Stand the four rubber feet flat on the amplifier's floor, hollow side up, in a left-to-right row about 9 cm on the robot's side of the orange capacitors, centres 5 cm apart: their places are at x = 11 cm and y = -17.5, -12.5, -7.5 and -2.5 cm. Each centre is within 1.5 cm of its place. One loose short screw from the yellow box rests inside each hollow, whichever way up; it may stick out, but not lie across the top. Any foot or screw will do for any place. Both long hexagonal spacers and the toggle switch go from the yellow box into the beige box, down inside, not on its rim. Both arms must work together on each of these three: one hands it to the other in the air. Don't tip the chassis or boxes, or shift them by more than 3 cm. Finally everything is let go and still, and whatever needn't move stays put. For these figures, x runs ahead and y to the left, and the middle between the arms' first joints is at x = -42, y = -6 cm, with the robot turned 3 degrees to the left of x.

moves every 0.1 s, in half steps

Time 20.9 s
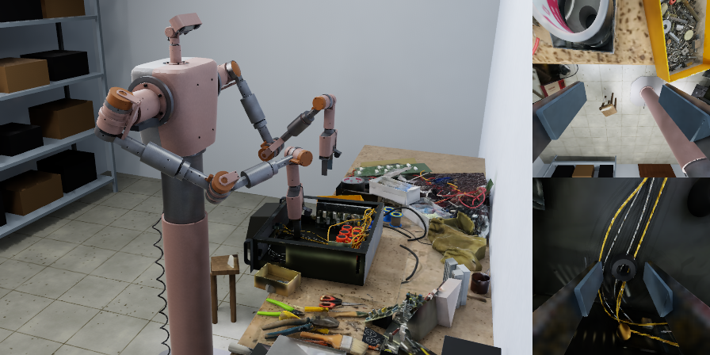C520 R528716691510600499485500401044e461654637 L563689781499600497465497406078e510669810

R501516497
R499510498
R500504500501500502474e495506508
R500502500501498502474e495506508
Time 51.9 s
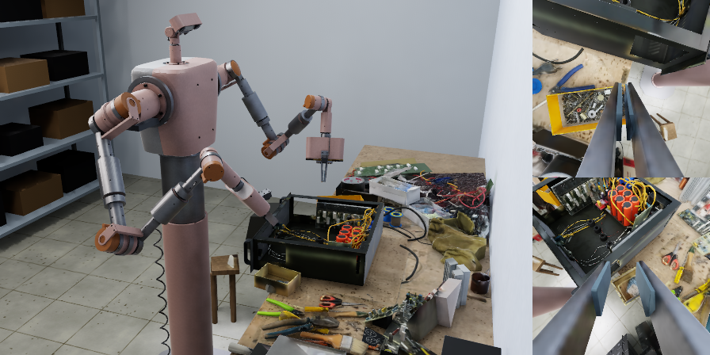C520 R504670618557577529546500411027e405670584 L555684737494592461401498511003e515665812

L485508407484508504500e490506455
L469510335469512507500e477510421
L450506288460514508500e467510399
L439496282462514506500e463504394
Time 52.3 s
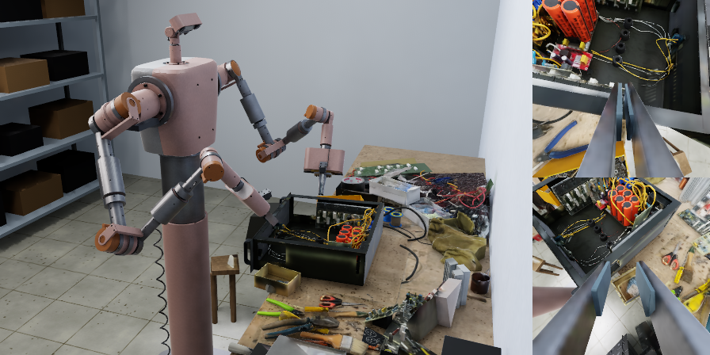C520 R504670618557577529546500411027e405670584 L548685702486580442402498521003e511667798

L441488315468512505500e467498405
L459488381480508503500e477496438
L482494451492504501500e490498474
L497498491
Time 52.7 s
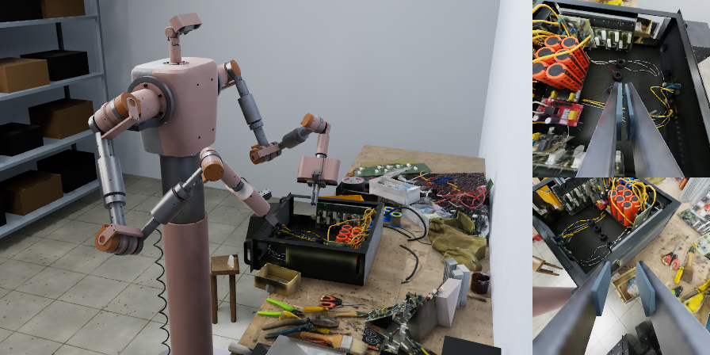C520 R504670618557577529546500411027e405670584 L541683681482572433404500526003e506667786

hold
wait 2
L499512485e498500494
L493540451499500503500e492498479
L485574418e487494464
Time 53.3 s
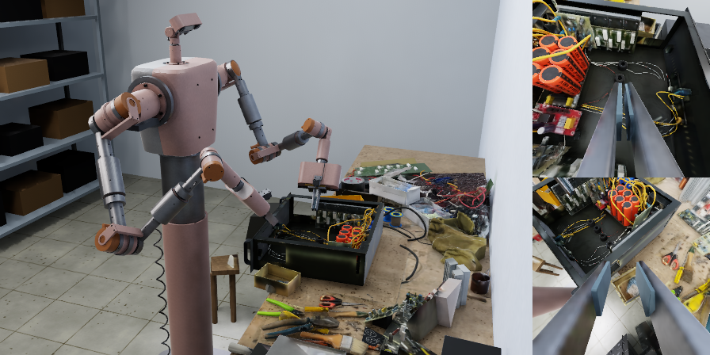C520 R504670618557577529546500411027e405670584 L541689675482571432403500526003e505666784

L475600403e483492455
L468606407e483490453
L469594426e483490459
L477562455502500499500e488494474
